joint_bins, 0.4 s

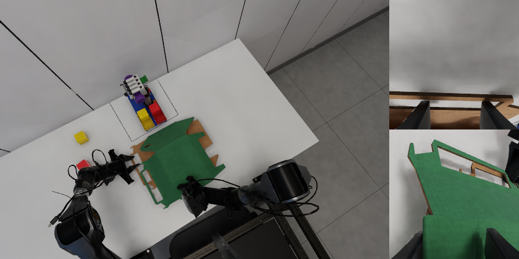R joints 81 103 -26 41 -38 -69, 154 29 77, 53 61 -59, 76 -3 65, 42. L joints 0 123 -67 -59 48 -52, 376 152 18, 7 -65 -76, 100 10 1, 36. Camera 79 19 1038, 27 -16 -95, -51 -86 0

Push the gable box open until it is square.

102 112 118 116 155 114 106 128 129 126 130 130 126 91
